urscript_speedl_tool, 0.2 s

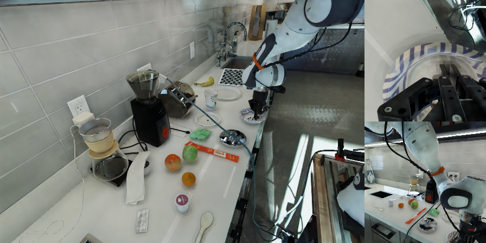R 380 578 896, 0 100 0, 46 0 -89, 10. Camera 593, -4 54 84, 100 7 0

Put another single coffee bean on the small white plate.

speedl(in_tool([-0.017, -0.004, -0.133, 0.00, 0.00, 0.02]), a=5)
rq_move(255)
